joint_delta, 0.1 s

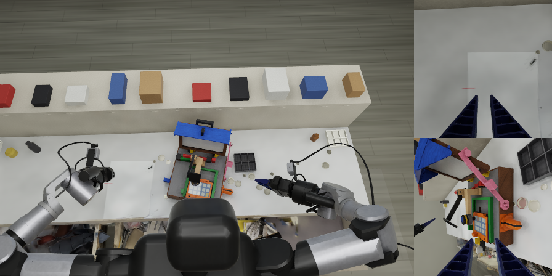R joints -64 -99 108 -104 -27 -42 25, 325 -261 192, 48 74 -48, -11 -49 -87, 29. L joints -9 95 -17 -122 62 50 45, 395 377 195, 52 -1 -86, -2 -100 0, 18. Camera -1 -26 1341, 42 -2 -91, -4 -100 1

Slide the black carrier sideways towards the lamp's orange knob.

R525512491537486456493501 L500500500500500500500501
